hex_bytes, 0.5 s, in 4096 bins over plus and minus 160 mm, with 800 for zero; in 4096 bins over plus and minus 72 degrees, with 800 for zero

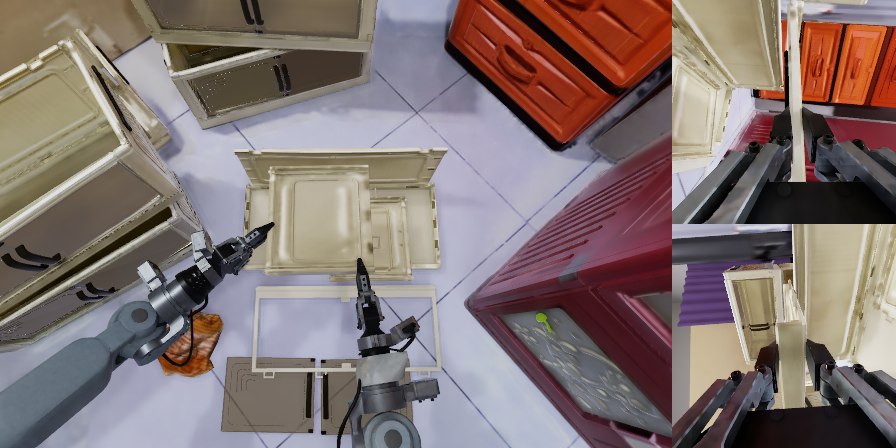R 42 734 128, -15 10 98, 0 99 -11, 24. L -130 750 206, 76 7 65, 0 -99 11, 11. Camera 1016, 0 96 27, 100 0 0

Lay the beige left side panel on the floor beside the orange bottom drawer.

8128107FE800800800FFF8008008008008008009B1
